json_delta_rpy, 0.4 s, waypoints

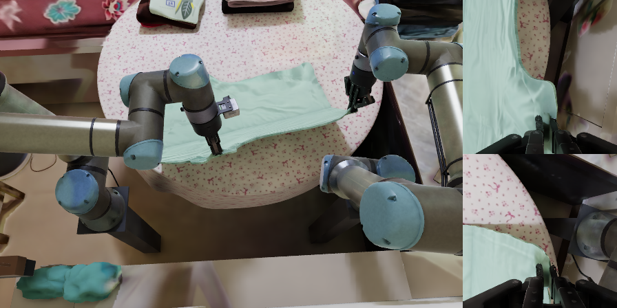R 226 -380 238, -23 -4 -97, -94 -27 23, 9. L 83 53 275, -16 -16 -97, -95 -25 20, 10. Camera -315 28 1122, 41 -2 -91, -5 -100 -1

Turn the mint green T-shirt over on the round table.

{"right": {"position": {"x": -21.6, "y": 21.4, "z": 159.2}, "rotation": {"roll": -0.3, "pitch": 0.4, "yaw": 0.4}, "grip": 0.00}, "left": {"position": {"x": -4.5, "y": 25.3, "z": 158.3}, "rotation": {"roll": -8.6, "pitch": 4.7, "yaw": -1.7}, "grip": 0.00}}
